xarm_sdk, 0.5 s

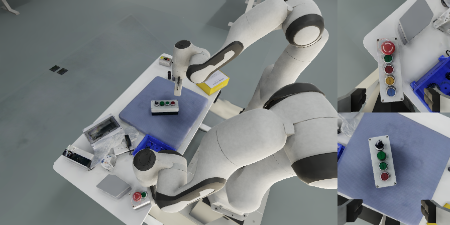R 440 -87 236, 3 1 -100, 39 -92 1, 78. L 293 421 186, 3 0 -100, 76 -65 2, 78. Camera 116 553 995, 30 -49 -82, -86 -52 0
right.set_servo_cartesian([440.3, -87.1, 235.8, 179.7, -1.6, 23.3])
right.set_gripper_position(850)
left.set_servo_cartesian([292.7, 421.4, 185.9, 178.6, -1.2, 49.4])
left.set_gripper_position(850)

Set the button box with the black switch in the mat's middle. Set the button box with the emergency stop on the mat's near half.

right.set_servo_cartesian([495.4, -25.3, 157.9, 180.0, -0.2, 33.0])
left.set_servo_cartesian([290.6, 438.6, 111.8, 180.4, 0.0, 54.0])
